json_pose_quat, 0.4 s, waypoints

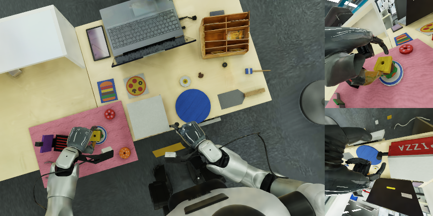R 279 -5 97, 18 30 -94, 94 22 25, 71, tips 23 94 133, 19 171 137, 2 107 74, -20 110 78, -39 109 74. L 398 347 65, -2 -5 -100, -93 36 0, 58, tips 55 -101 121, 63 -165 128, 28 -105 68, 7 -114 72, -12 -119 68. Camera 348 44 1263, 6 -2 -100, -34 -94 0
{"right": {"position": [0.279, -0.005, 0.097], "rotation": [0.020, -0.599, -0.781, -0.175], "gripper": 0.071, "thumb": [0.023, 0.094, 0.133], "index": [0.019, 0.171, 0.137], "middle": [0.002, 0.107, 0.074], "ring": [-0.020, 0.110, 0.078], "little": [-0.039, 0.109, 0.074]}, "left": {"position": [0.398, 0.347, 0.065], "rotation": [0.024, 0.566, -0.824, 0.016], "gripper": 0.058, "thumb": [0.055, -0.101, 0.121], "index": [0.063, -0.165, 0.128], "middle": [0.028, -0.105, 0.068], "ring": [0.007, -0.114, 0.072], "little": [-0.012, -0.119, 0.068]}}

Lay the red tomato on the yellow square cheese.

{"right": {"position": [0.280, -0.005, 0.098], "rotation": [0.020, -0.599, -0.781, -0.174], "gripper": 0.073, "index": [0.019, 0.170, 0.137]}, "left": {"position": [0.398, 0.348, 0.090], "rotation": [0.024, 0.567, -0.824, 0.015], "gripper": 0.063, "index": [0.063, -0.165, 0.129]}}
